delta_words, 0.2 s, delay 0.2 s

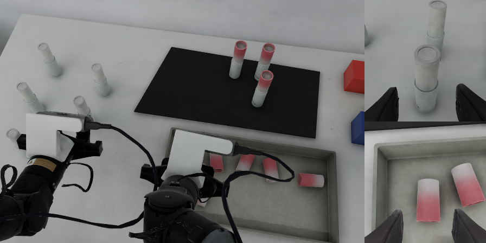R 13 615 234, 15 78 61, 97 0 -23, 38. L -204 600 319, 11 44 89, 99 -2 -11, 44. Camera 681, 0 88 47, 100 0 0

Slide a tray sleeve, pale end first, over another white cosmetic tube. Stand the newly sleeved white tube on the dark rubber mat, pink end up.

R right 0 tipaway 0 open 1 L right 1 down 5 away 2 cw 1 tipleft 1
